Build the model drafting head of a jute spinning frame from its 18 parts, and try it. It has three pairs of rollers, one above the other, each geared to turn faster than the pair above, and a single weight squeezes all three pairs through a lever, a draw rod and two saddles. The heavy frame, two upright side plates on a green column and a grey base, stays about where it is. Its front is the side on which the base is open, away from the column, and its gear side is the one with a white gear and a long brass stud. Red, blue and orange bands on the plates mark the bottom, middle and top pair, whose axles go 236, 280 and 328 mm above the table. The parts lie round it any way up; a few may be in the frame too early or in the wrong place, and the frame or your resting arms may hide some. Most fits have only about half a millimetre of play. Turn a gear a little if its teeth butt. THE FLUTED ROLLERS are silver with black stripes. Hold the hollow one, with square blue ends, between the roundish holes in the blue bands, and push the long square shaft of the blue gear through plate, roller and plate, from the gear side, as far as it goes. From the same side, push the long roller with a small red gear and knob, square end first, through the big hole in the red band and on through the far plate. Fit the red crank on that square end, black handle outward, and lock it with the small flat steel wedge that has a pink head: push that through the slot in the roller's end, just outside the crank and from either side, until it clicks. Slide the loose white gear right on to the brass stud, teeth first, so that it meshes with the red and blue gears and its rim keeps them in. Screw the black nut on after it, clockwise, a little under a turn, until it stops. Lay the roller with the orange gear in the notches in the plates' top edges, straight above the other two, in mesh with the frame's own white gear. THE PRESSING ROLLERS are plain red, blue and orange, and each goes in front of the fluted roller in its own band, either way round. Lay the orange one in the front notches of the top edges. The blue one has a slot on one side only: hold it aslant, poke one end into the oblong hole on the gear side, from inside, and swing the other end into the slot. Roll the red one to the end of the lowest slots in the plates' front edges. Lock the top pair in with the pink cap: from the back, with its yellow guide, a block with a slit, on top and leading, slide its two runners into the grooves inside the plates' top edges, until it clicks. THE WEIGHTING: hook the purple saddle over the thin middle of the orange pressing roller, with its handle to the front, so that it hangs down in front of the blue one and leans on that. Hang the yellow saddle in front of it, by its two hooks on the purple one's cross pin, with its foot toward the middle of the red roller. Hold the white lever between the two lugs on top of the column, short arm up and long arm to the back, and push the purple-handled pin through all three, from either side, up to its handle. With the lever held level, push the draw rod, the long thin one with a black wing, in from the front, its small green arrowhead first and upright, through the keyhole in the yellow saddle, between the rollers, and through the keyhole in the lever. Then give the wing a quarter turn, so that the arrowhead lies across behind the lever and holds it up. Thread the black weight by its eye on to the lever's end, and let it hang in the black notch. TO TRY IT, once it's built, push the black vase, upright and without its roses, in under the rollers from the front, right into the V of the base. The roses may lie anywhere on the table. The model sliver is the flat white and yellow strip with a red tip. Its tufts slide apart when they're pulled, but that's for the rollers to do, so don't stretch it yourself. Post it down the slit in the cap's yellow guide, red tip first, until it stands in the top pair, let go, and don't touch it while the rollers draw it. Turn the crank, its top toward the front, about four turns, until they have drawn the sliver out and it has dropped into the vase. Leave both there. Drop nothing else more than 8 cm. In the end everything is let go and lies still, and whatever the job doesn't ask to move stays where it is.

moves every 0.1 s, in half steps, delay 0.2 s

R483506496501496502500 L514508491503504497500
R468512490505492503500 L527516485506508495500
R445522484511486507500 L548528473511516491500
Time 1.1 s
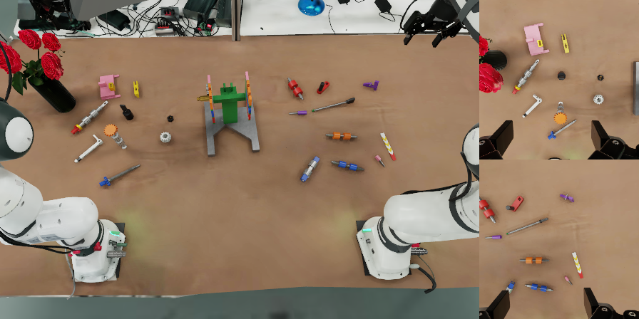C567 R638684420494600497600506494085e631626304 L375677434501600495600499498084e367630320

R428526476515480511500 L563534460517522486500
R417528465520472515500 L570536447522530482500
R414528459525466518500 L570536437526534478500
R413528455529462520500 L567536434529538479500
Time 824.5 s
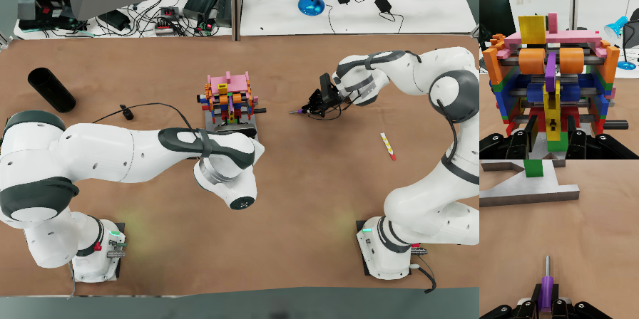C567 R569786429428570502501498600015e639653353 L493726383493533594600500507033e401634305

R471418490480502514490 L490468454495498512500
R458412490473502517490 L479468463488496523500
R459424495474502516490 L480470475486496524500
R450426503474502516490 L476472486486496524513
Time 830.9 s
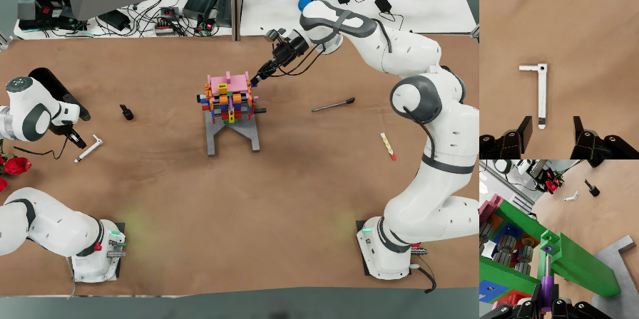C567 R511733425424542450492571570015e620664361 L344766382503600499572497431047e343630287

L476532509506504501500
L486530509
L495528509
L498528510
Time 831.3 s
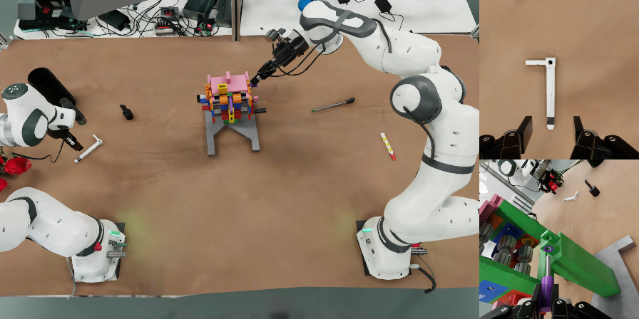C567 R511733425424542450492571570015e620664361 L339771382503600501571498430047e344629291

L498528510504502499500e505498537
L495530509e505498537
L494528508
L495520507
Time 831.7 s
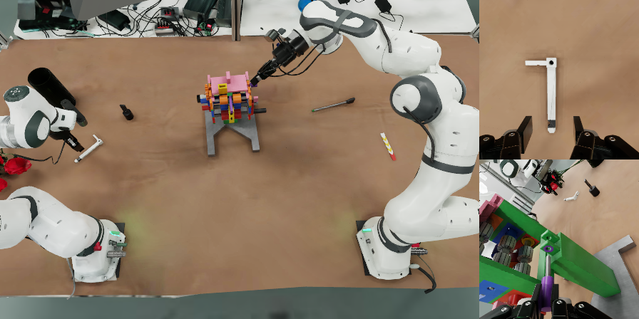C567 R511733425424542450492571570015e620664361 L339773383503600501571498429047e345629294

L496514508
L496510508
L496508508
L496508508
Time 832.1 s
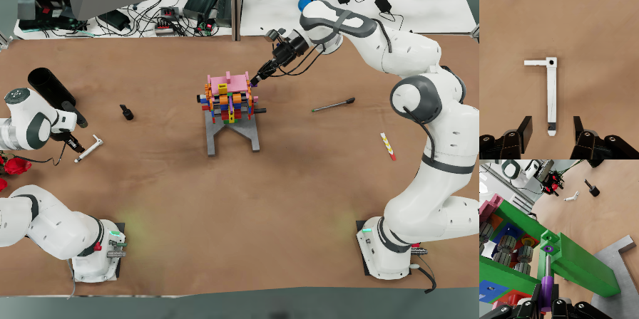C567 R511733425424542450492571570015e620664361 L339775383504600501571498429047e345629296

L496508508
L496506508
L496506508
L496506508
L496506508
L496506508
L497508505
L497506503
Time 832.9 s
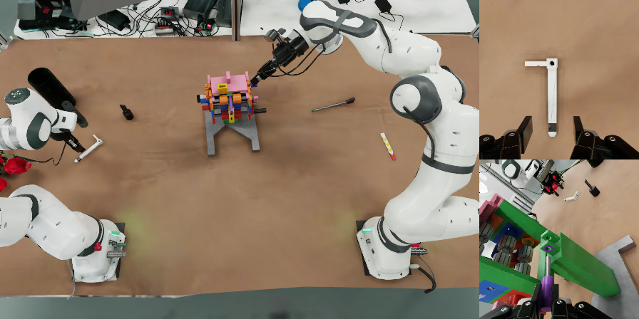C567 R511733425424542450492571570015e620664361 L339775384504600502570499429047e345629297

L498504501
hold
hold
hold
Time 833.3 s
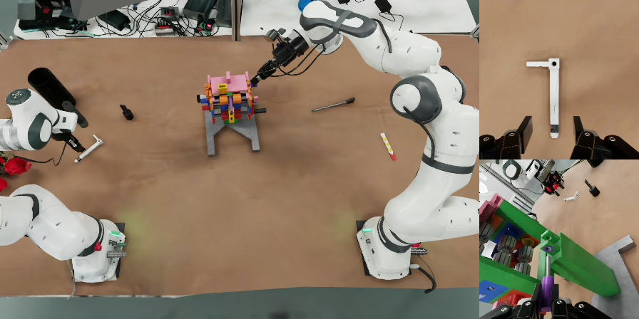C567 R511733425424542450492571570015e620664361 L339776384503600502570499429047e346629299

hold
L500522503499500498500
L502544506496502495500
L498542504
L490548503494504505500
L488544505494502508500
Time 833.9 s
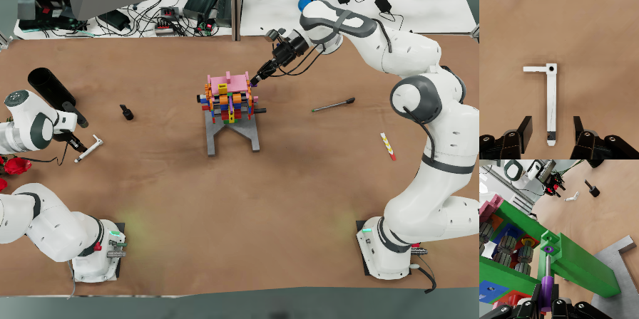C567 R511733425424542450492571570015e620664361 L341780384510599503570495429047e350629304

L488542507494502508500e657516611
L482542507495504512500e638522601
L483542501493504514500
L485538497492502509500
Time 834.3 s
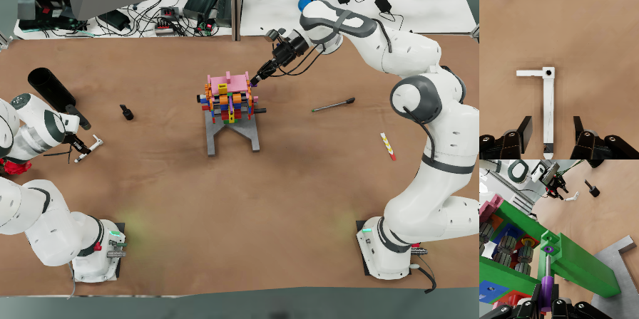C567 R511733425424542450492571570015e620664361 L342785385510599503570495429047e363629316

L487528497495500504500
L494520502
L498516504
L503516503
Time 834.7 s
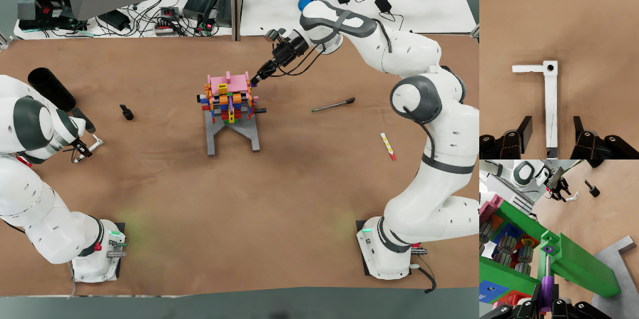C567 R511733425424542450492571570015e620664361 L339790385504600499570496429047e374632325

L503512503
L503508503
L501504504
L504502505
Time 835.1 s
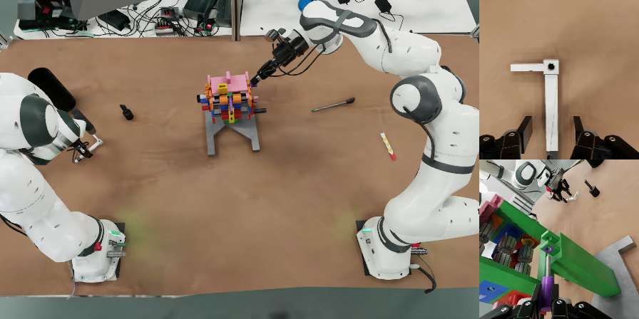C567 R511733425424542450492571570015e620664361 L339792384505600500570496429047e375634328

L504502505
L504502505
L503502503
L503502503
L503502503
L503502503
L503502503
L503502503
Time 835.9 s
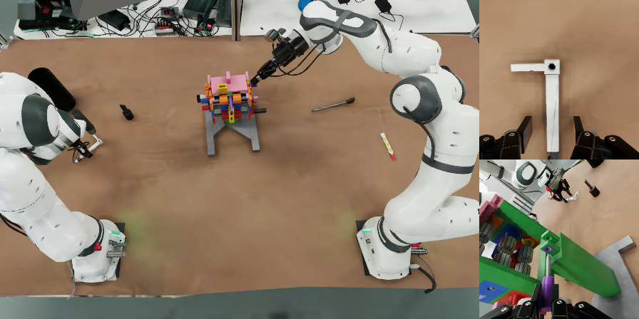C567 R511733425424542450492571570015e620664361 L339792385505600500570496429047e376634328

hold
hold
hold
L504500499
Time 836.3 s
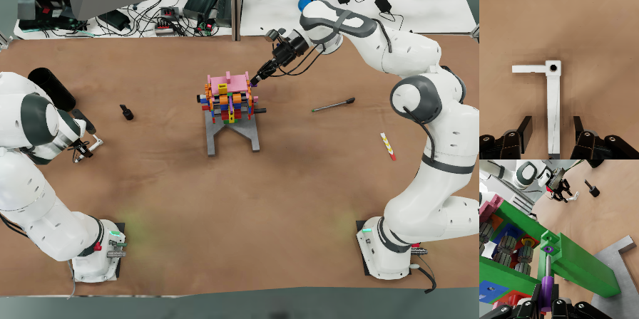C567 R511733425424542450492571570015e620664361 L339792385505600500570496429047e375634329

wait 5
L503500497499500498460
L503500497499500498460
L503500497499500498460
L502500499499500498470
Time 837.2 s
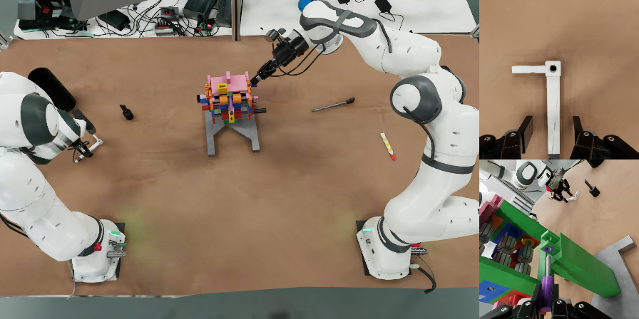C567 R511733425424542450492571570015e620664361 L339792385506600500570496429030e375634329

L502500499499500498484
L502500499499500498486
L502500499499500498486
L502500499500500500486
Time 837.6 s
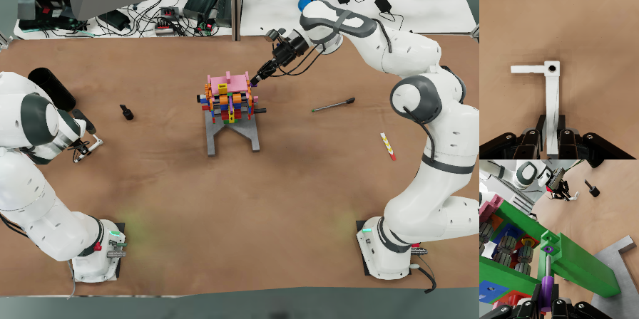C567 R511733425424542450492571570015e620664361 L340792385506600500570496429014e375634329

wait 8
L500486500
L500472500
L502456499
L509446498
L526436509502498493490
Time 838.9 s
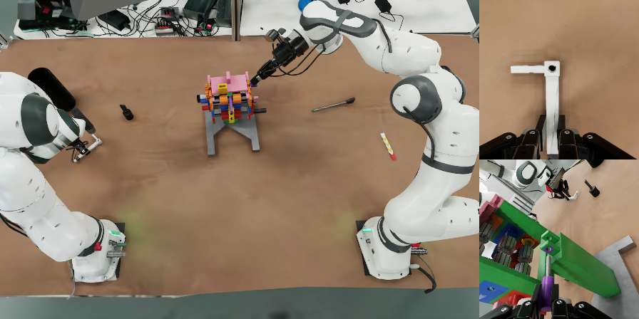C567 R511733425424542450492571570015e620664361 L337791385503600498569497428014e374633326

L541434521503498487490
L561430545504496483490
L575426568505496481490
L582414593507478481490
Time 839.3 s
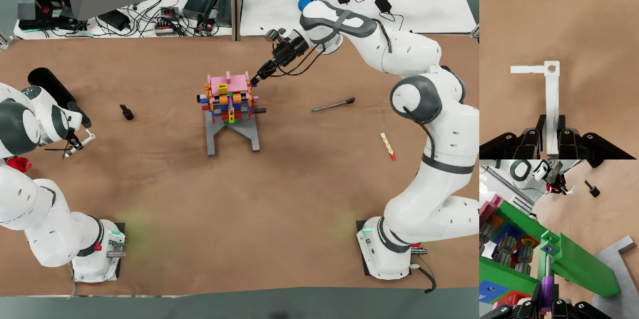C567 R511733425424542450492571570015e620664361 L337782388498600497569499428014e366629317

L577404608505460488490
L575404609501446492490
L577408605499438493490
L582414601498438491490
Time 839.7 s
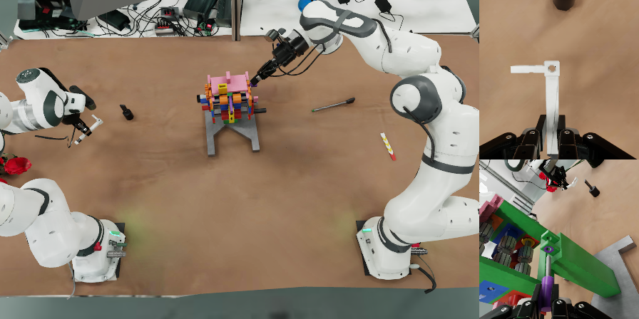C567 R511733425424542450492571570015e620664361 L349770402507600500579494439014e357628311

L585422599495440494490
L581430591493436495490
L576436588490434498490
L583436590490430498490
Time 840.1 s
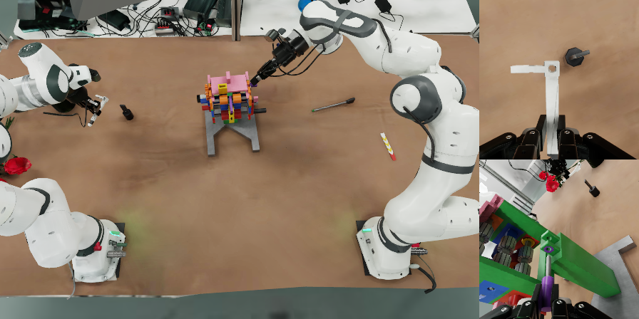C567 R511733425424542450492571570015e620664361 L362757416515599503593486467014e362628313

L590432592489430496490
L589436588486430493490
L585440580485430492490e573522541
L579446573485430492490e562522540
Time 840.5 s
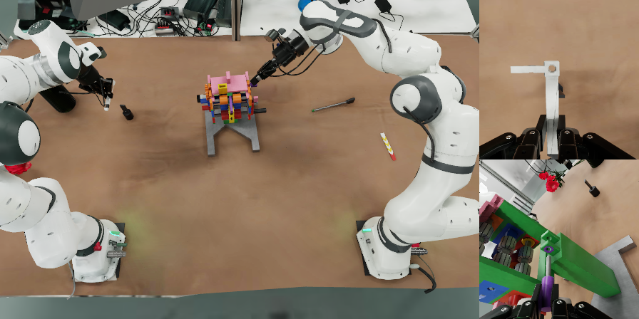C567 R511733425424542450492571570015e620664361 L377748428520598504598480502014e373630318

L571450566483430488490
L578446565483430486490
L585440567482430484490
L588442565479430484490
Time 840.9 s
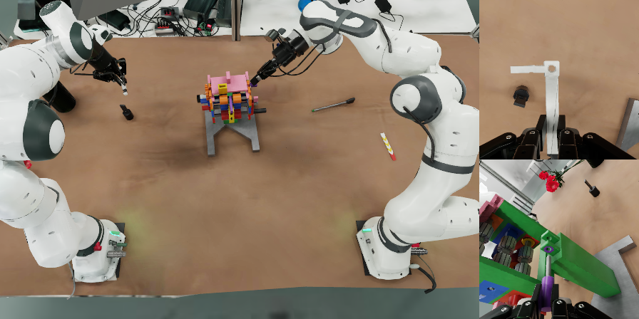C567 R511733425424542450492571570015e620664361 L391740438526596504589474537014e382633323

L585448562477432482490
L580456556475434482490
L575460552473434481490
L572460546471436480490
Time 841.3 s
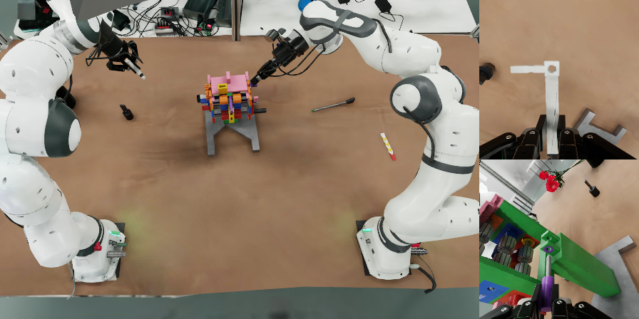C567 R511733425424542450492571570015e620664361 L406732445536593505568470567014e388636327

L573460544469436479490
L574460540468438477490
L575462537467440476490
L575464534464442475490
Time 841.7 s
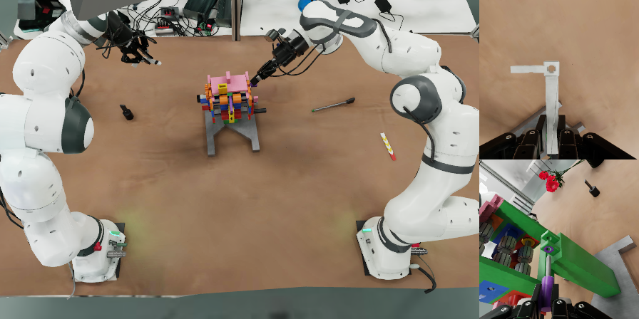C567 R511733425424542450492571570015e620664361 L419727451546589505539475588014e392639331

L574464532461442475490
L573466528460444474490
L571468526459446472490
L570470522456448472490
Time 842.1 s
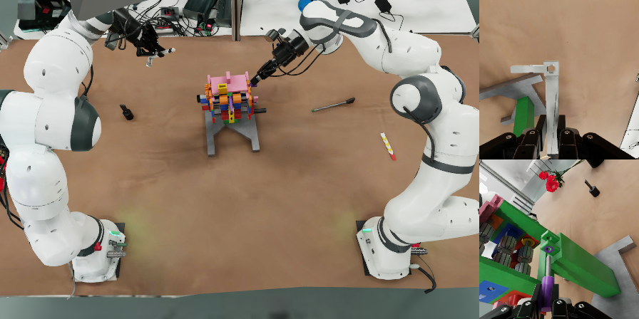C567 R511733425424542450492571570015e620664361 L432722454558582504509488599014e395642334

L569472518454450470490
L567472515452452470490e497510518
L567474512452452470490
L575474508450454468490
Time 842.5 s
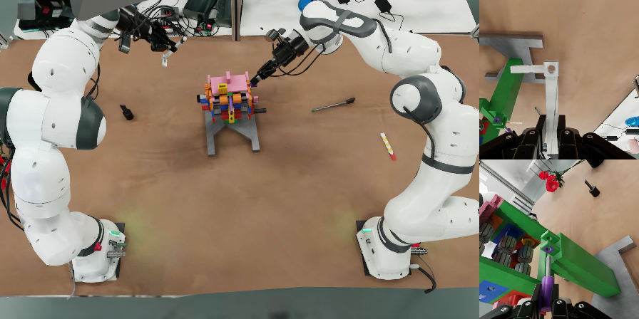C567 R511733425424542450492571570015e620664361 L444718456569572504484510598014e396643336

L580472506449456467490
L575476503448458468490
L568484501446460467490
L564488496445462465490
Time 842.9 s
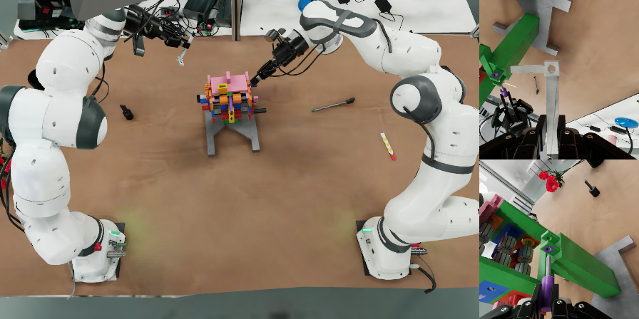C567 R511733425424542450492571570015e620664361 L457714455580560503468538587014e396645337

L565492490445464465490
L559494487442466465490
L553496485442468465490
L550500482441470463490
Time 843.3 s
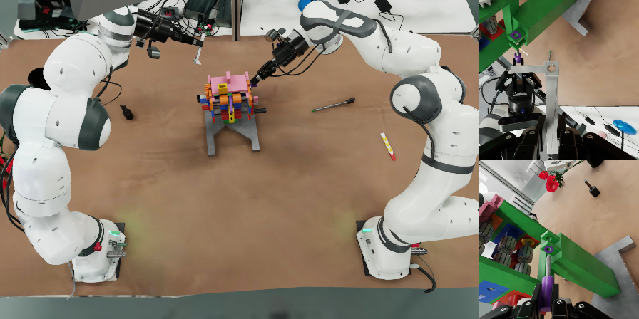C567 R511733425424542450492571570015e620664361 L469713453589545503465566567014e398646337

L549502478440472462490
L551508468440476462490
L553514461438480460490
L547520453438484460490
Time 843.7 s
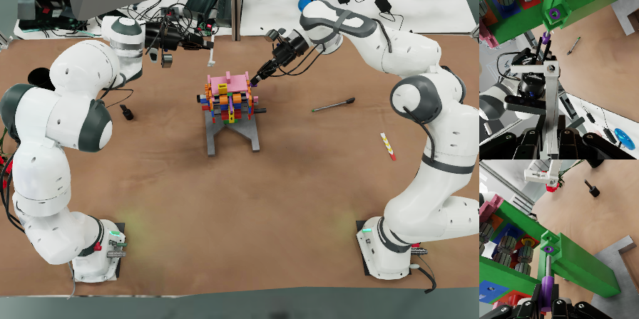C567 R511733425424542450492571570015e620664361 L479713450596527505473587541014e399646337

L542524450440486459490
L527530451447490464490
L517534455453492469490e492504512
L507532465468496480490e492504512
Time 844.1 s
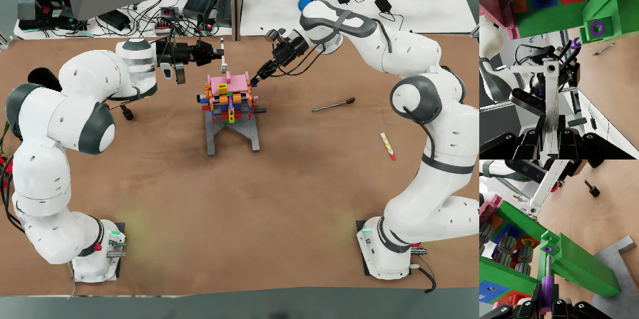C567 R511733425424542450492571570015e620664361 L488718443599509508490599513014e400647338

L500528474480498488490
L494520487488500492490
L494518492492500494490
L495512497493500495490
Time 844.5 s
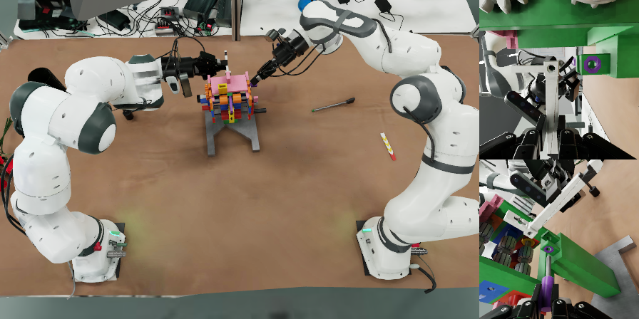C567 R511733425424542450492571570015e620664361 L489724438600503509496600502014e401648339

L496506498
L496500498
L496494498
L496494498
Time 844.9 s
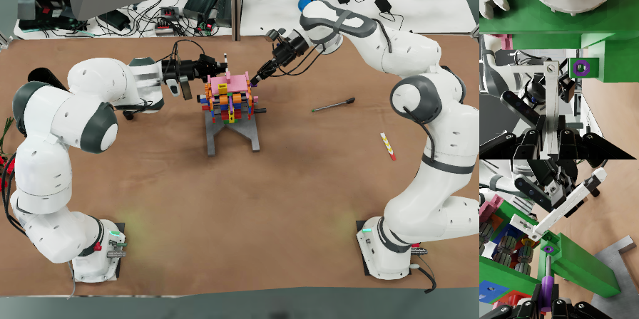C567 R511733425424542450492571570015e620664361 L489726438600503508497600500014e401649340

L496494498
L497496497
L497496497
L497496497
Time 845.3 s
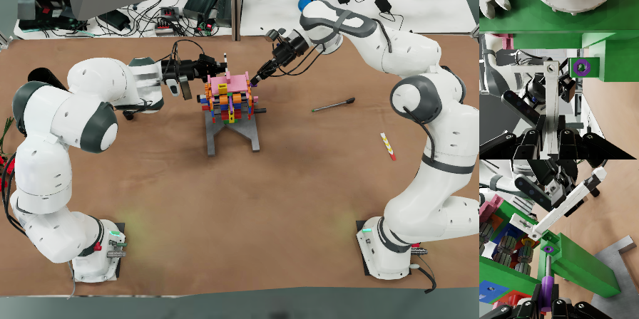C567 R511733425424542450492571570015e620664361 L489726438600502508498600500014e401649340

L497496497
L497496497
L497496497
L497498497
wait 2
L500496500
L500496500
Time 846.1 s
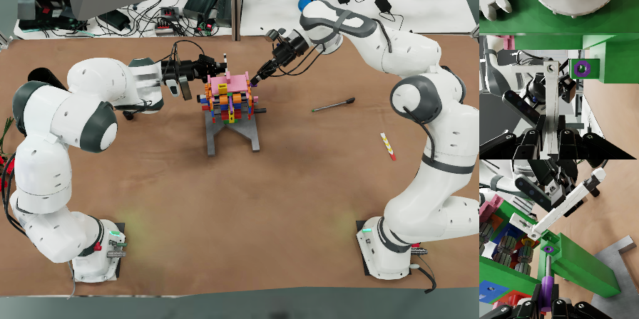C567 R511733425424542450492571570015e620664361 L489726437600502508499600499014e401649340

L500496500
R496498498 L500500500502498499490
R492498499 L500502500
R489498499500502500490 L499506498
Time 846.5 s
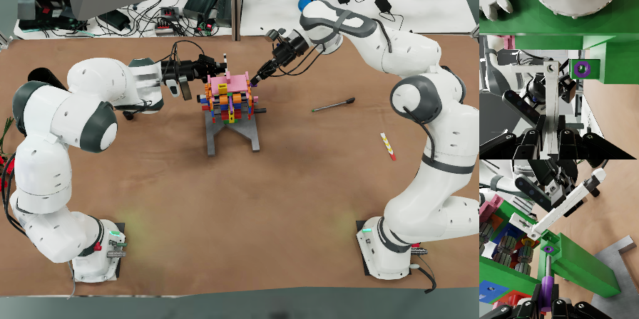C567 R511733425424542450492571570015e620664361 L489726438600501509499600499014e401649340

R487498500 L499510498502496499490
R488498502 L499512498
R493498504 L500514500
R494498505 L500512500
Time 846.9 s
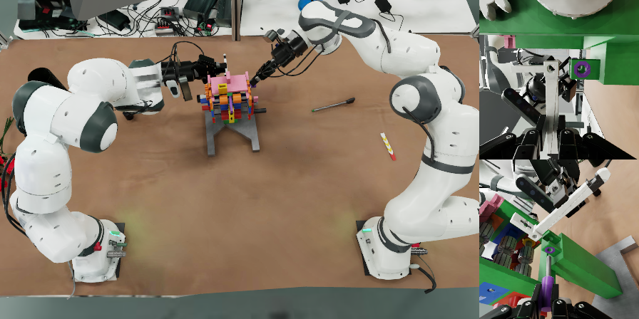C567 R510733424424542449492571570015e619664361 L489726437599500510500600497014e401649340

R497498505 L500510500506498501490
R497498505 L501508502506498501490
R497498505 L501508502506498501490
R497498505 L501506502506498501490
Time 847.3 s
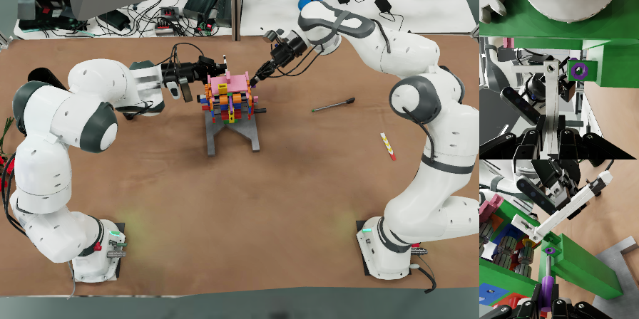C567 R510733424424542449492571570015e619664361 L489727437599500511500600497014e401649340

R497498505 L501506502507500502490
R495498504 L500506500507500502490
R497498503 L500508500507500502490
L500508500
